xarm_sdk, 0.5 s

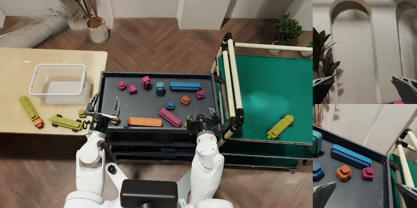R 452 -217 263, 90 1 -44, 18 -92 36, 75. L 468 209 336, 97 -18 17, -16 -98 -8, 75. Camera 8 -3 1199, 45 0 -89, 4 -100 3
right.set_servo_cartesian([451.7, -217.4, 262.7, 141.0, -55.5, 44.9])
right.set_gripper_position(850)
left.set_servo_cartesian([468.2, 208.5, 336.0, -25.2, -78.9, -164.7])
left.set_gripper_position(850)

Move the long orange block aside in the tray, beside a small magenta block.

right.set_servo_cartesian([455.2, -225.0, 269.9, 149.3, -53.5, 53.2])
left.set_servo_cartesian([462.9, 221.6, 329.7, -86.0, -81.1, -116.6])
